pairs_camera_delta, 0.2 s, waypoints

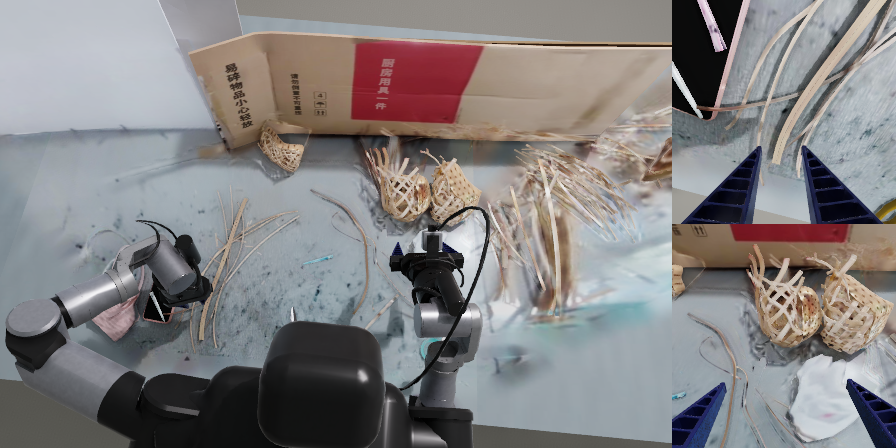R 206 49 1170, -6 -54 84, 100 -4 4, 103. L -369 207 1247, -6 41 91, 96 -23 16, 36. Camera 1324, 1 -36 -93

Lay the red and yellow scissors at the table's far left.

L: position x=+72 y=+42 z=+6 rotation rx=-3.0 ry=+1.0 rz=+3.4 grip=+1
